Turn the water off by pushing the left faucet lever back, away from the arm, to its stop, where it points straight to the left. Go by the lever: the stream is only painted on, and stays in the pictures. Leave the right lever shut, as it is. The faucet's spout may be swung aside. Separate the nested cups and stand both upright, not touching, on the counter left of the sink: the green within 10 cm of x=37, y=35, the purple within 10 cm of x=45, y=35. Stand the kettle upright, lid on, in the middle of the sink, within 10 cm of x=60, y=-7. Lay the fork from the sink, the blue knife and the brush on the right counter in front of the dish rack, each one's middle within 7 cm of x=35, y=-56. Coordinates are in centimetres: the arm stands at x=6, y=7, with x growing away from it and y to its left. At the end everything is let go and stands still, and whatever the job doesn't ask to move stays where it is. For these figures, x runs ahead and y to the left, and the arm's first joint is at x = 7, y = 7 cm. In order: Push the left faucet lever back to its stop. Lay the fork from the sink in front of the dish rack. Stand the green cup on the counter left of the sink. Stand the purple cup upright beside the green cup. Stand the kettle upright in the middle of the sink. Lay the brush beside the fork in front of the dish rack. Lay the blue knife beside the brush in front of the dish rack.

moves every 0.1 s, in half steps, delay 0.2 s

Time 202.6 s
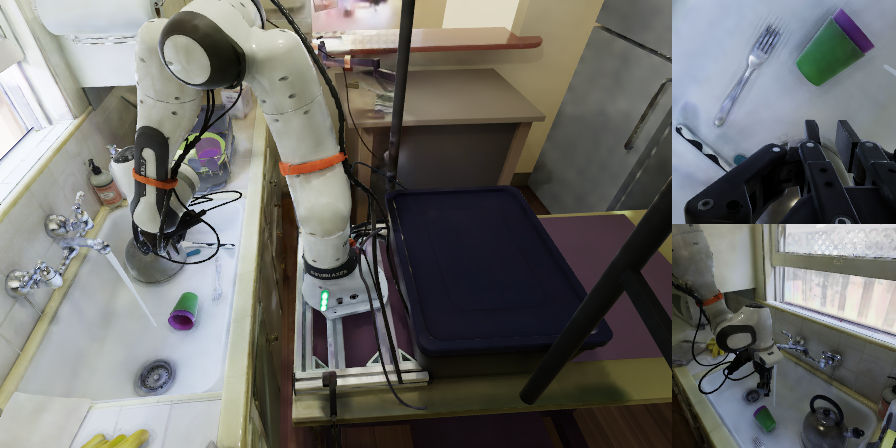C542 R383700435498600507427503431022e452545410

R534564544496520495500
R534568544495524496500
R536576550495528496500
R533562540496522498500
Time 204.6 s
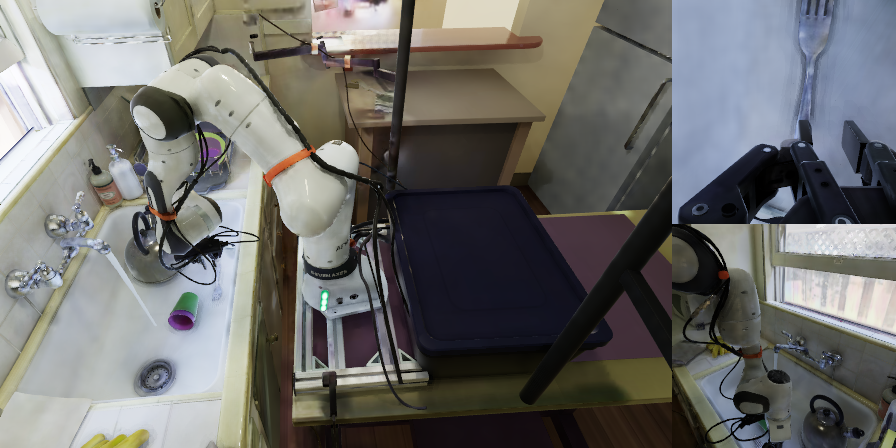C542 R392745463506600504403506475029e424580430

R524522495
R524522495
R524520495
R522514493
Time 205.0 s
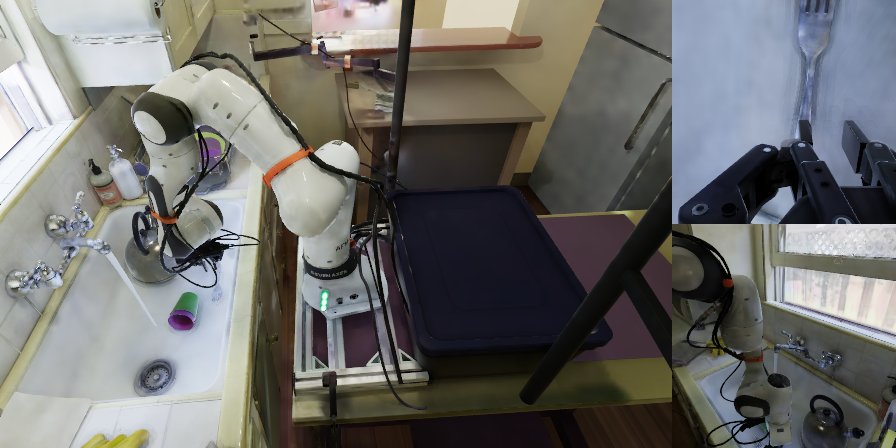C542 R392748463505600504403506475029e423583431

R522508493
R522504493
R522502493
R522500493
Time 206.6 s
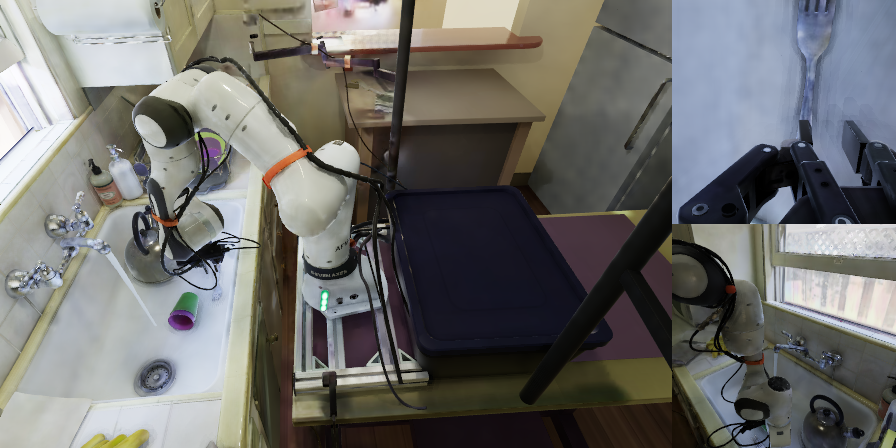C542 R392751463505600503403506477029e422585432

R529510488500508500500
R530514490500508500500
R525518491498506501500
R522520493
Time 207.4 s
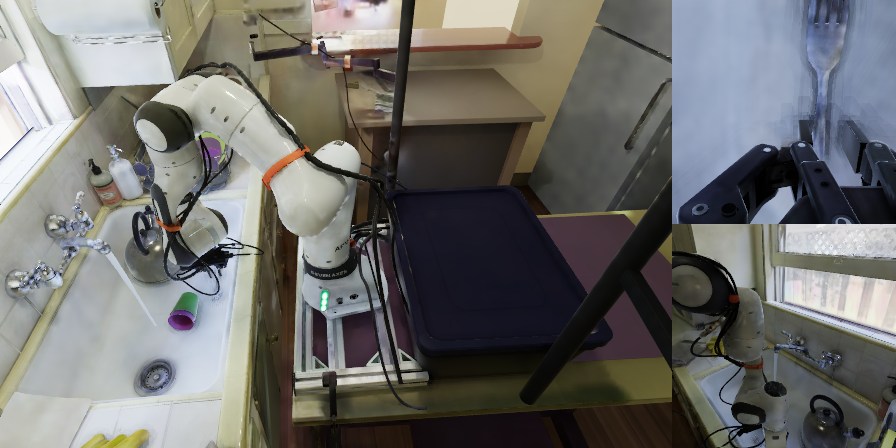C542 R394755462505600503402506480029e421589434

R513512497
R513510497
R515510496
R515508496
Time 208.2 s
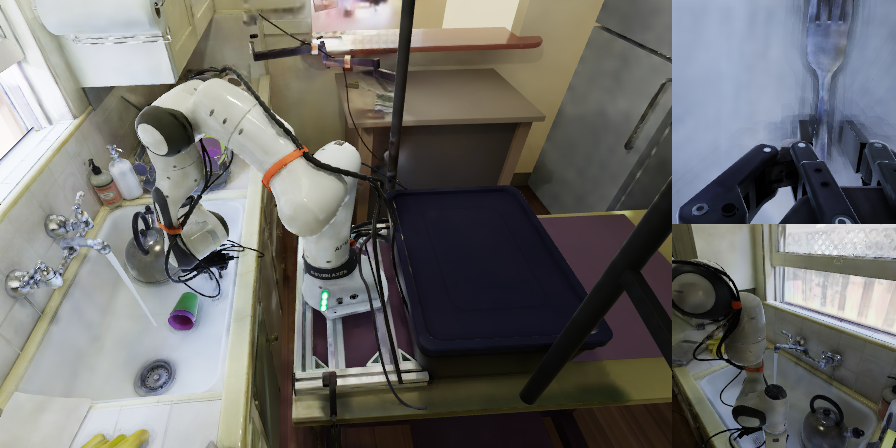C542 R394758462505600503402505481029e421591434

R513506497
R515506496
R515506496
R515506496
R515506496
R515506496
R515506496
R515506496
R515506496
R515506496
R515504496
R515500496
R515500496
R515500496
R513500497499502498471
R515500496499502498471
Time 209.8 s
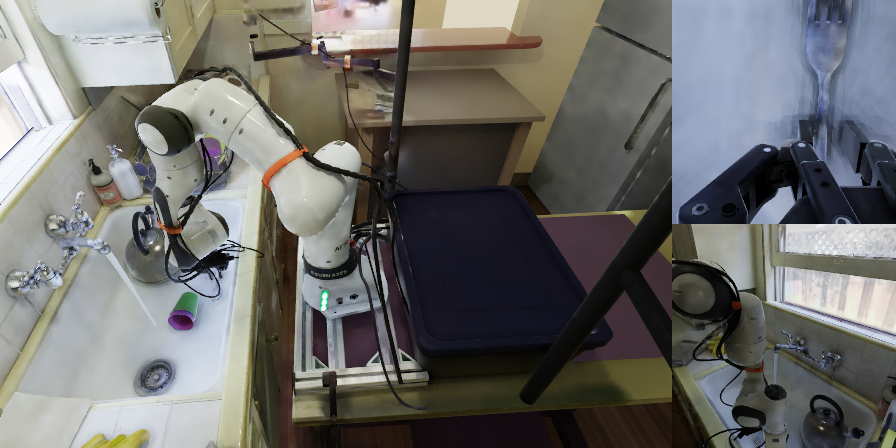C542 R394758462505600503402505481029e421591435

R515500496499502498473
R516500498499502498483
R516500498499500498490
R516500498499500498490
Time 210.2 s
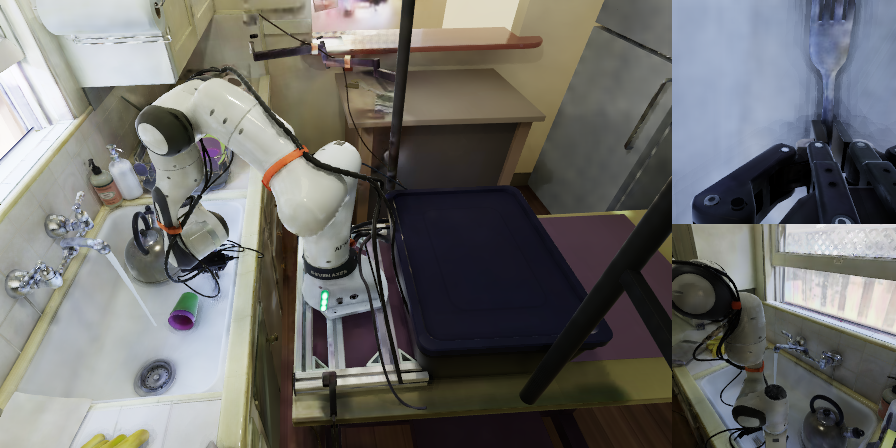C542 R394758462504600503402505481010e421591435

R516500498499500498490
R515500496
R515500496
R515500496
R515500496
R515486496
R515472496
R515440496
R513406497
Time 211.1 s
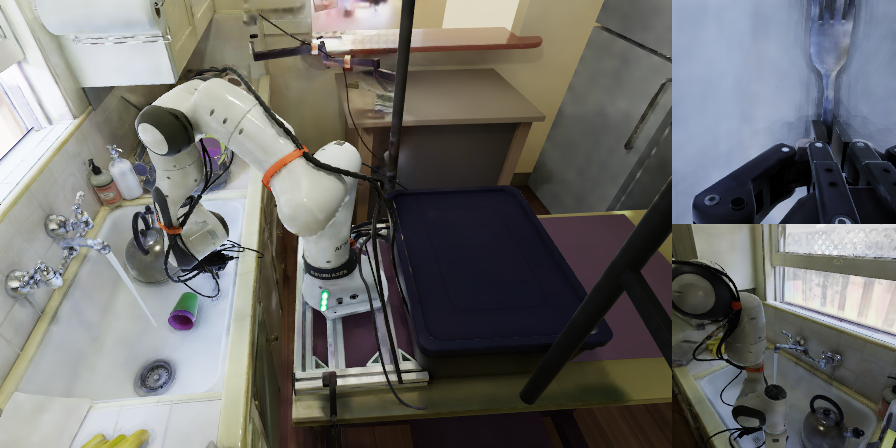C542 R394758463504600503402505482010e421591435

R513364507
R517334515498498501490
R519362508
R532366526497500502490
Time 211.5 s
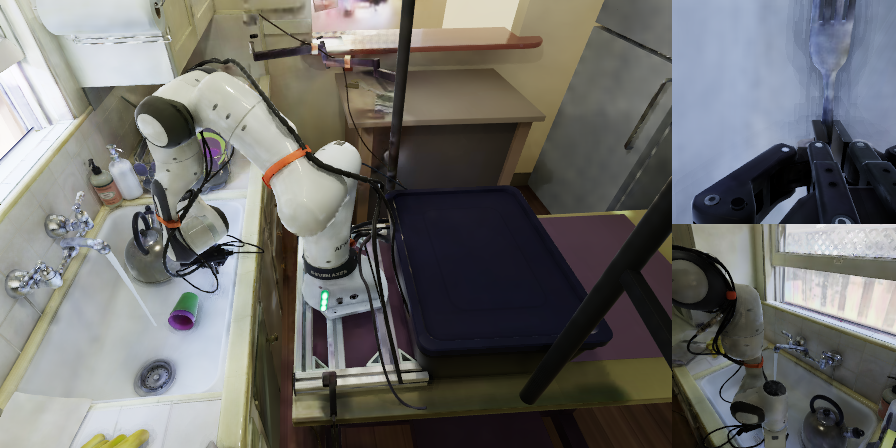C542 R394750464503600504402504482010e423584434

R544372544496500505490
R554372570496500508490
R559368586493500510490
R557364590493500513490
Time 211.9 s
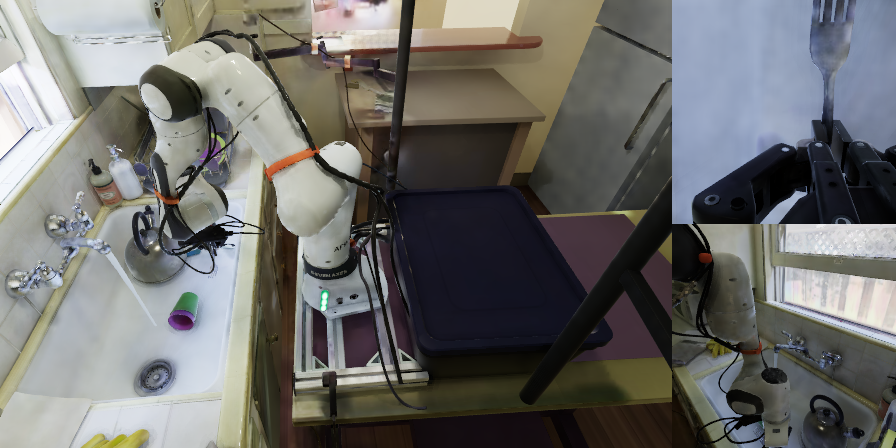C542 R396734471500600504401501483010e432570434

R554364587494500515490
R551370587494498515490
R549378583492498516490
R541398577492498516490
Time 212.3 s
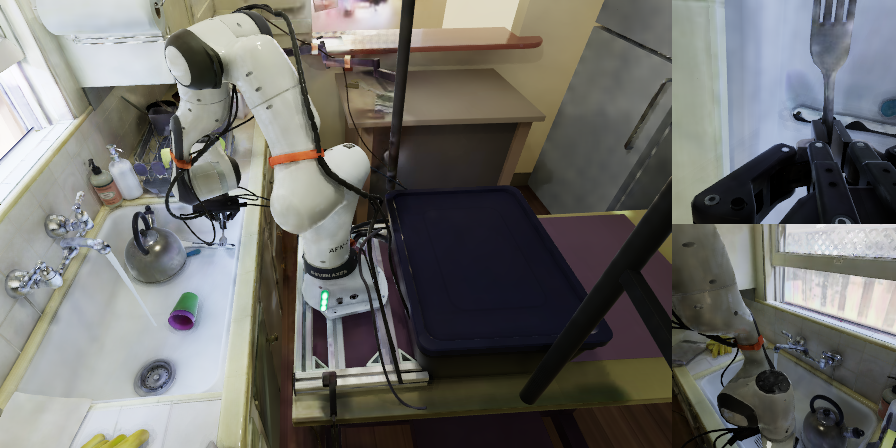C542 R403718488494600504401494485010e446559441

R536416570494498515490
R528432566495498514490
R513452540496496511490
R510464545494496512490
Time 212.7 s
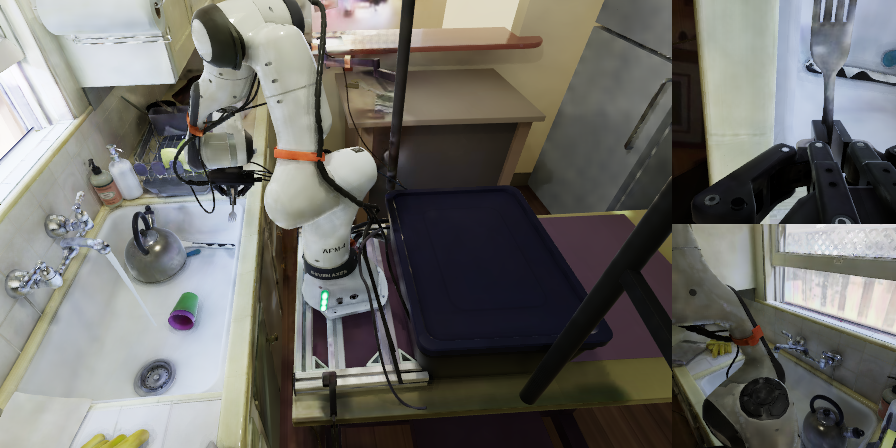C542 R411705503486599502402486487010e459552444

R509472554494496512490
R514474570494498515490
R509480558494498512490
R506490564494498512490
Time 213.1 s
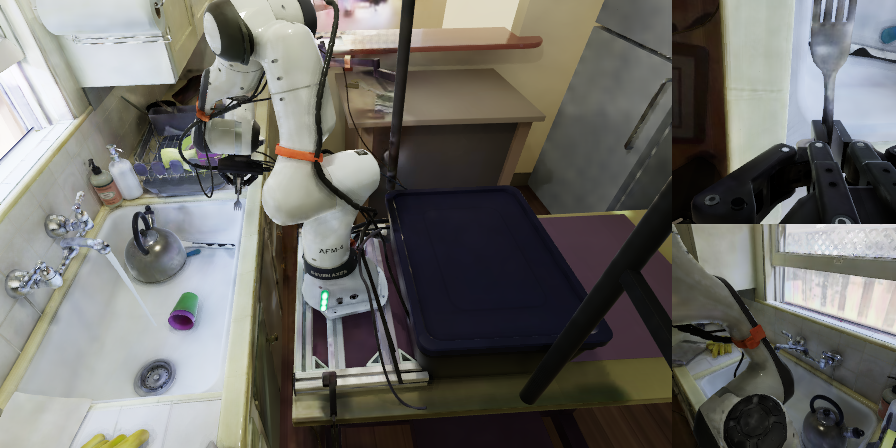C542 R414701512480598501403481487010e465552447

R498498570494498515490
R495502582493498518490
R493502563494498515490
R489504571494498515490
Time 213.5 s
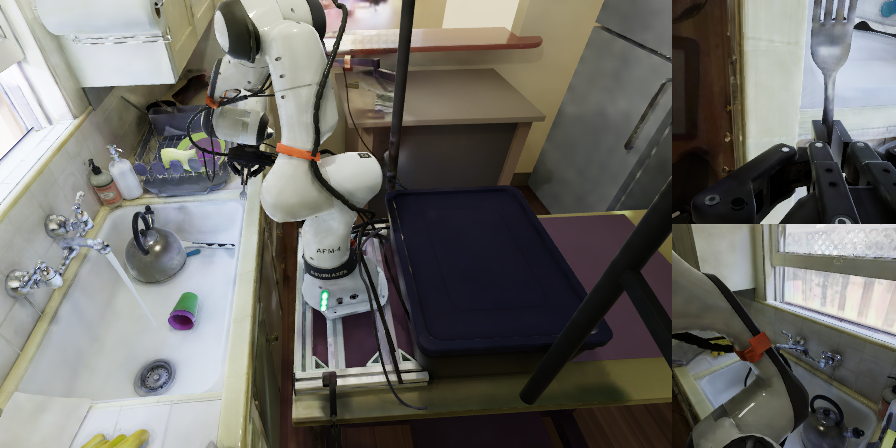C542 R417699522474597501404475488010e469553451

R483504576493498518490
R476504587495498519490
R480502569495498516490
R476506574495498516490
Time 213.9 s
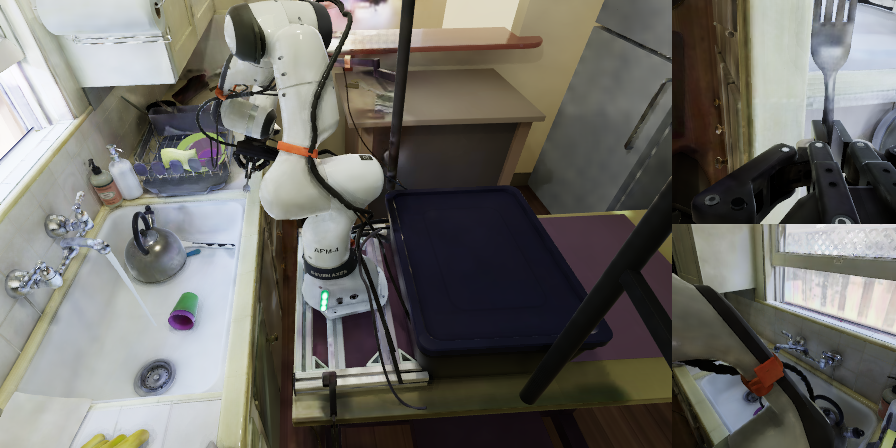C542 R418700533468595499406468490010e471558458

R470506576493498518490
R464506588493498520490
R470504569493498518490
R466512571495498516490
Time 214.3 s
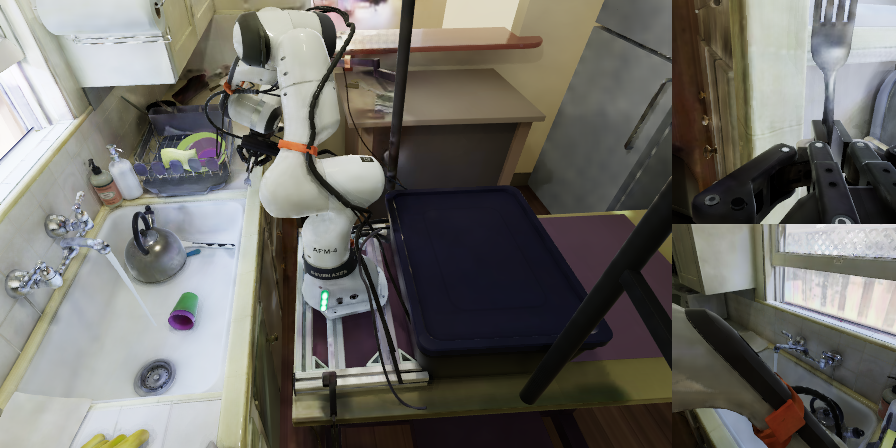C542 R416701544461592498408461491010e473563465

R461516568495498516490
R459516564495498516490
R455522553497498512490
R458524540497496510490
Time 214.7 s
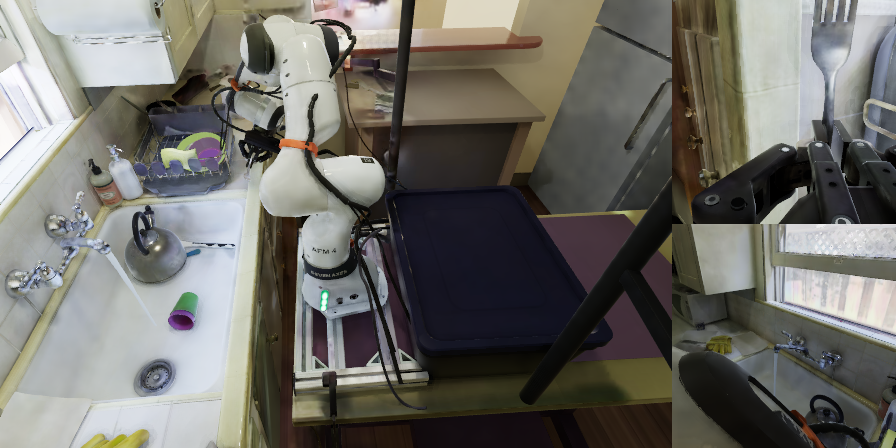C542 R414703554455589497411454493010e474571471

R458522527498496507490
R462518519498496504490
R467514513
R473512508
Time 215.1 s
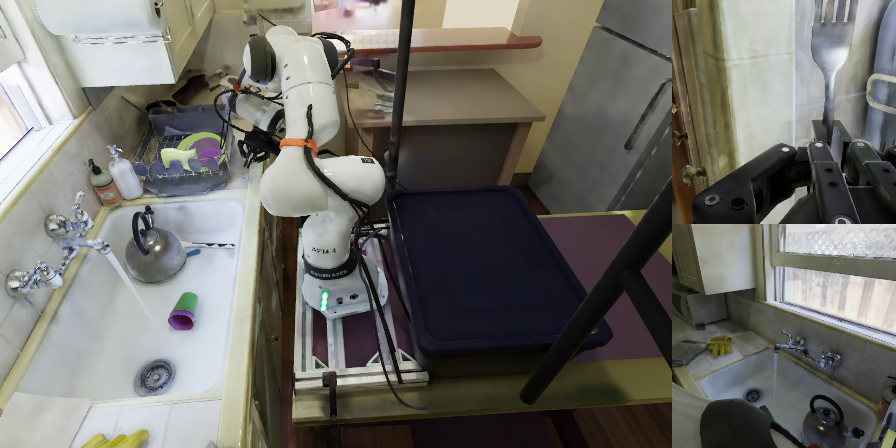C542 R410708560451587497413451494010e474578475

R475512504
R478508501
R480510500
R482510499
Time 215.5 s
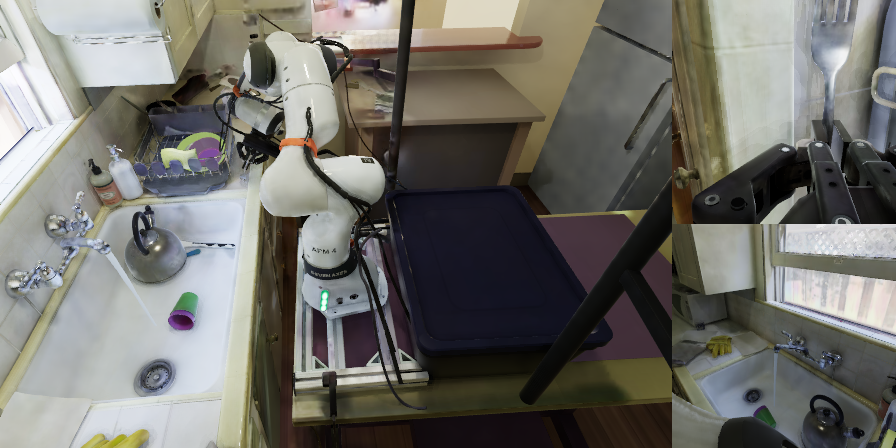C542 R408710562450587497414450494010e473582477

R483506498
R485502497
R486498498
R486498498
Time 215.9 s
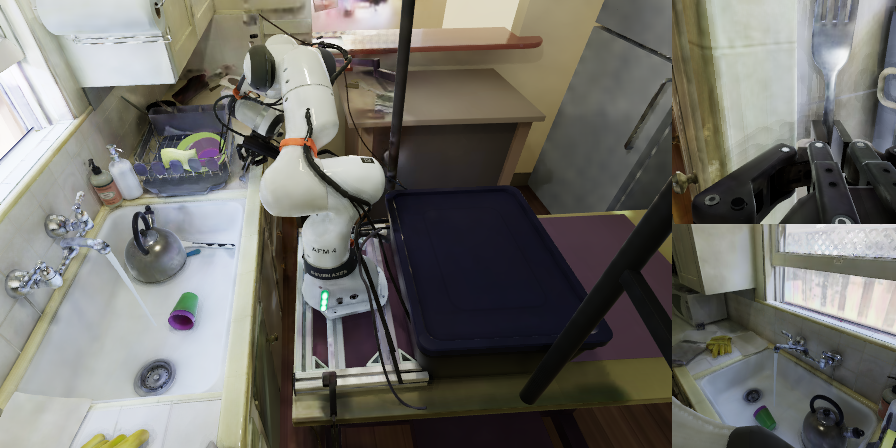C542 R407712562450586496414450494010e472584478

R488498497
R486498495
R486498495
R486498495
R486498495
R486498495
R486498495
R489498496
R494498499
hold
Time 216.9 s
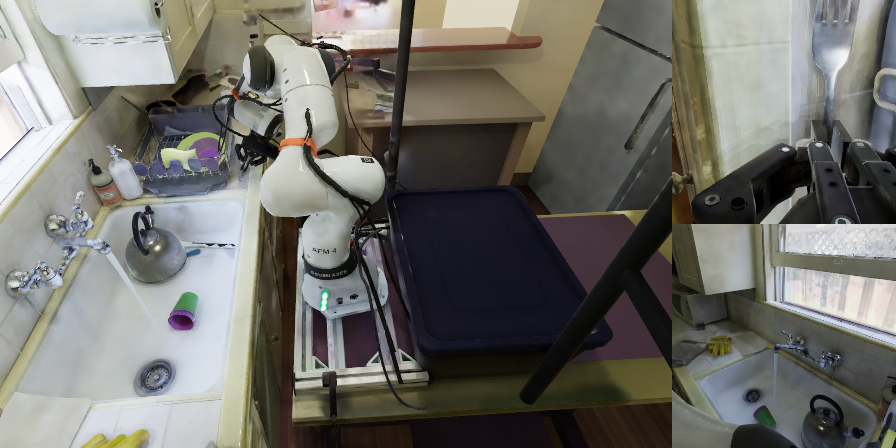C542 R406712562450586496414450493010e472584478

R504498502
R506500501
R506500501
R506500501
